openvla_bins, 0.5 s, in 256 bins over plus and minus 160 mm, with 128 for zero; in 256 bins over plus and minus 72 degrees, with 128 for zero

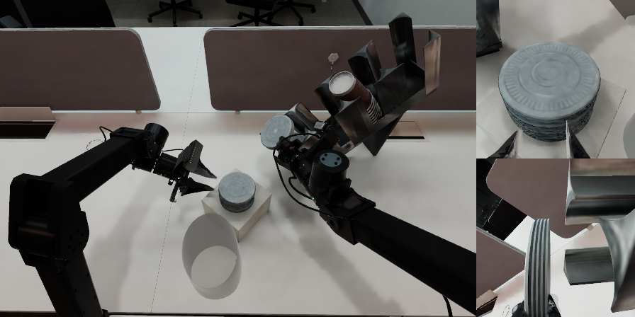R 114 -42 657, -34 -63 70, 64 39 66, 11. L -73 63 693, 90 36 24, -16 79 -60, 35. Camera 733, -1 -61 -80

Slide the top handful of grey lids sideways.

143 135 147 128 128 128 0 145 130 126 128 128 128 98
